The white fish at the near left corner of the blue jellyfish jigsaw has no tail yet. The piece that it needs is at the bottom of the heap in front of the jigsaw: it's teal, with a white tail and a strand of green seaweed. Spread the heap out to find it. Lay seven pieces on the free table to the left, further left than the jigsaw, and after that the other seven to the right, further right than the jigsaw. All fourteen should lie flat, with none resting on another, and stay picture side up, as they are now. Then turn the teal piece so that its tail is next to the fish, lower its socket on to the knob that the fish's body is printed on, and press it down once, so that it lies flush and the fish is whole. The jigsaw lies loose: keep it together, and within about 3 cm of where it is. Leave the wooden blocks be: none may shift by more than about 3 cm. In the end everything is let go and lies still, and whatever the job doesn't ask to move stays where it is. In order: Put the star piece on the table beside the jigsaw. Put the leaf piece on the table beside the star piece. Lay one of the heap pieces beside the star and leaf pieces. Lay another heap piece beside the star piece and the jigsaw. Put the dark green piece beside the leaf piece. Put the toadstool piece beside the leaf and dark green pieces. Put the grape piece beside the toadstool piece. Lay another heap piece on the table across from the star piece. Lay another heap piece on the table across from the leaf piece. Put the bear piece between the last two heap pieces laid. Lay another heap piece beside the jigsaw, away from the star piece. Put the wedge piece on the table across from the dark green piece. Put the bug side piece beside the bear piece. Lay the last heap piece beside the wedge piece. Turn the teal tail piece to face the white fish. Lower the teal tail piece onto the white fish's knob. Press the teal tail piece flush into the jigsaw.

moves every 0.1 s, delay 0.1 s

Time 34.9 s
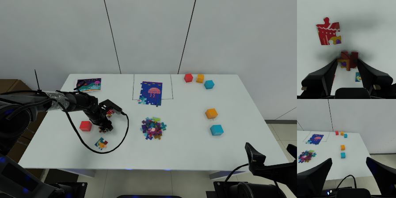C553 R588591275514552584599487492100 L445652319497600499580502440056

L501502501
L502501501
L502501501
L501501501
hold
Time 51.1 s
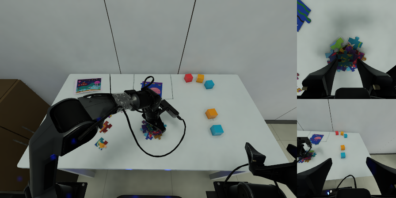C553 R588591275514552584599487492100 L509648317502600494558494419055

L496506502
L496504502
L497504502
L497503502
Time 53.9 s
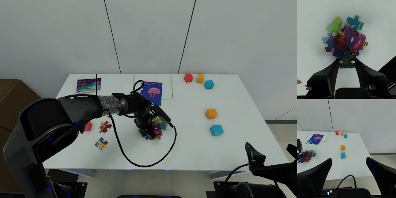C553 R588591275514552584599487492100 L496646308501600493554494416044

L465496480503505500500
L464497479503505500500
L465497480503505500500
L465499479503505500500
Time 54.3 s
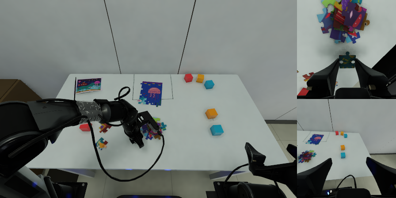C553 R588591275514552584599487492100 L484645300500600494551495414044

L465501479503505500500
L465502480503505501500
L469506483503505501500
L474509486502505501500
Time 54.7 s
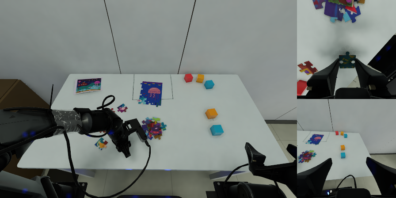C553 R588591275514552584599487492100 L472646292499600495547496412044

L480510489502505500500
L484508492502505500500
L487506494503504500500
L489505496502504500500
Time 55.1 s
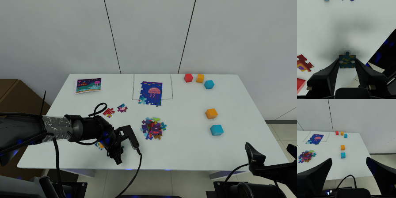C553 R588591275514552584599487492100 L467649289499600496544497410044

L492504498502503500500
L495505499502503500500
L497506500
L498507501
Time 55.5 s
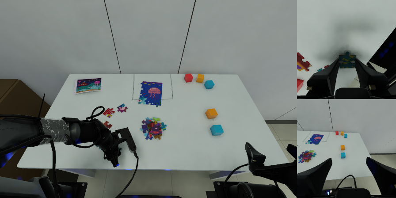C553 R588591275514552584599487492100 L465651288499600497543498410044

L498509500
L497509499
L497506499
L497503500
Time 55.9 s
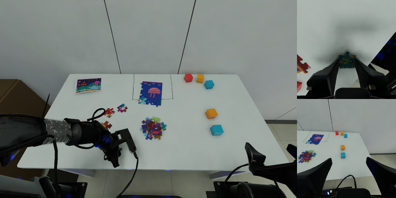C553 R588591275514552584599487492100 L465652288500600498543498410044

L497502500
L497502499
L497502499
L498502499
hold
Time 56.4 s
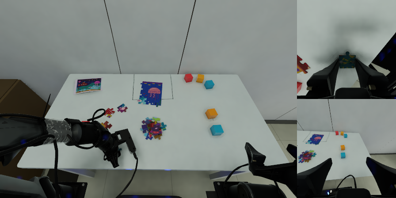C553 R588591275514552584599487492100 L464653288499600498542498409044

hold
L500492500500500500519
L501484501500500500520
L514474507500502501511
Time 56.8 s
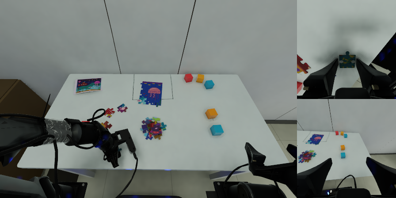C553 R588591275514552584599487492100 L464652288499600498542499409062

L527466515500503500500
L538471521501503500500
L540479521500503500500
L534489516
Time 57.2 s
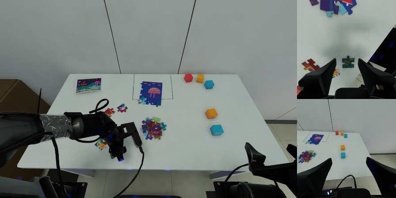C553 R588591275514552584599487492100 L474643294499600499538499408063

L533494515499502501500
L536496516
L533496516500502500500
L535496516
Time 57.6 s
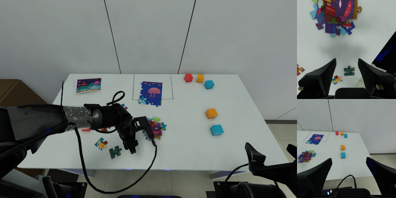C553 R588591275514552584599487492100 L485643300499600498536499407063

L537497517500502500500
L534497515
L535498516500502501500
L534498516500502501500
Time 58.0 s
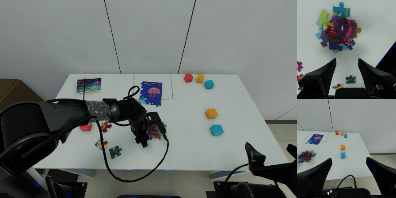C553 R588591275514552584599487492100 L496644306498600498534499406063

L533498515
L522497509500501500500
L519496506500502500500
L518496506
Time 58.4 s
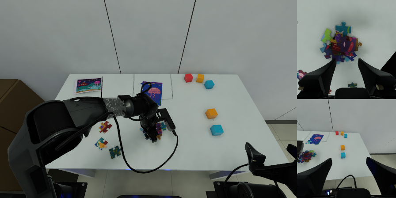C553 R588591275514552584599487492100 L504645310498600498532499405063

L518496506500503500500
L516496505
L513496503
L512496503500502500500
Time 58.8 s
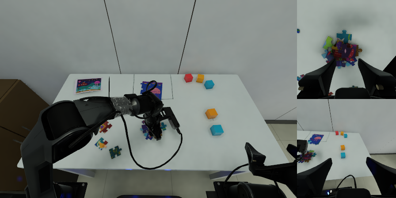C553 R588591275514552584599487492100 L508646312497600498530499405063

L512496502
L512496502500503500500
L512495502
L509495501
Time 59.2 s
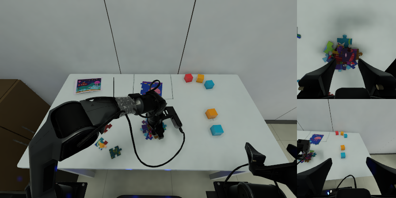C553 R588591275514552584599487492100 L511647314497600498529499404063

L506494500
L504494499
L504494498
L504494498
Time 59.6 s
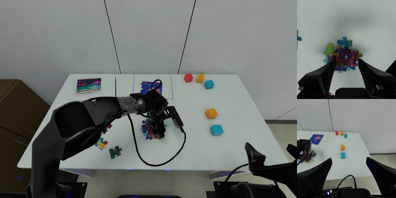C553 R588591275514552584599487492100 L512647314497600498528499404063

L504494499
L503495499
L502496499
L501498499
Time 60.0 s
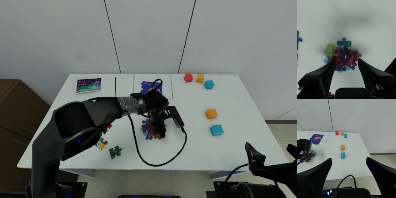C553 R588591275514552584599487492100 L513646314497600498528499404063

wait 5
L500503501
L501506501
L501509501501500500500
L500511501
L500514501502500500500
L499516499
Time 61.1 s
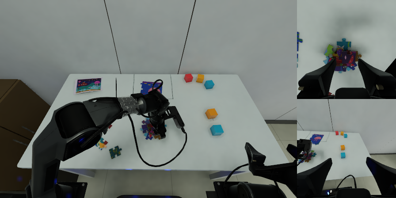C553 R588591275514552584599487492100 L513646314497600499527500404063

L498515498
L498512498
L498510499
L498508499
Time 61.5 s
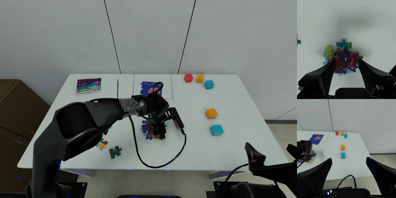C553 R588591275514552584599487492100 L513648314497600500526501404063

L498508498
L498508499
L498508499
L498507499
L498504499
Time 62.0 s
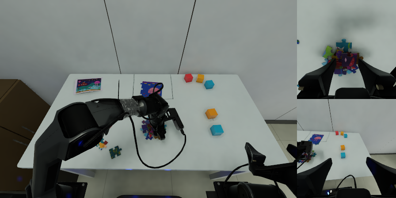C553 R588591275514552584599487492100 L513650314497600500527501404063

L499502499
hold
hold
hold
L500500500500500500486
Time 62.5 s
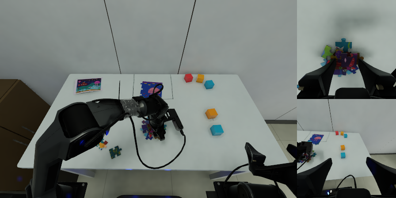C553 R588591275514552584599487492100 L513650314497600500527501404063

L500500500500500500486
L500500500500500500492
hold
hold
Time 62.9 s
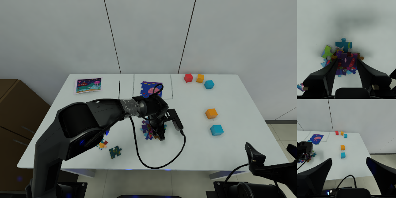C553 R588591275514552584599487492100 L513650314497600500527501404052

hold
L500500500500500500506
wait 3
L499497500
L498493500
L483490498500502500500
L469487497
L464486498500504499500
L461488501501504499500
L460491501502504498500
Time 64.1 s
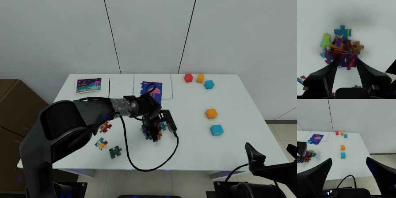C553 R588591275514552584599487492100 L502647312495600499524500403052

L462493500501503498500
L461494501501503498500
L460495501501503499500
L462496500501503498500
